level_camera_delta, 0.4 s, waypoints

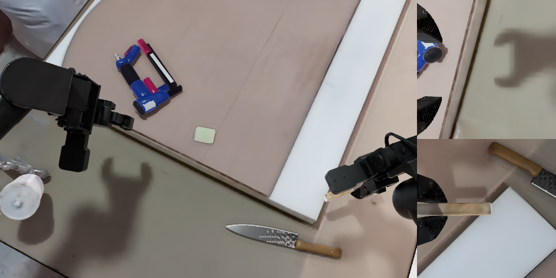R 367 940 248, 1 100 -1, -33 1 94, 17. L -242 860 391, 2 96 27, -98 -3 17, 77. Camera 1042, 0 93 37, 100 0 0

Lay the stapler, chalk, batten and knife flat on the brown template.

R358495581500456500486 L500500500500500500501
